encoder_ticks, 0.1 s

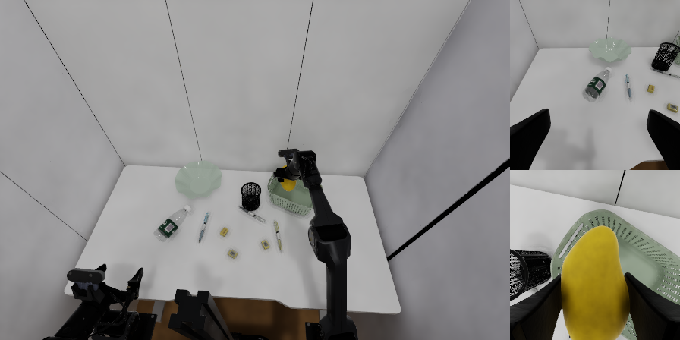R joints 12 131 -129 3 69 -2, 534 -180 162, 36 14 -92, 24 -97 -5, 60. L joints -2 -1 -30 -1 62 -1, 109 298 252, 87 -4 -48, -4 -100 1, 100. Camera -83 -67 965, 63 2 -78, 5 -100 2
2180,3543,586,2078,2835,2025,60,2024,2042,1702,2042,2757,2040,100

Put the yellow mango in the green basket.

2170,3587,525,2072,2856,2074,53,2024,2042,1702,2042,2757,2040,100
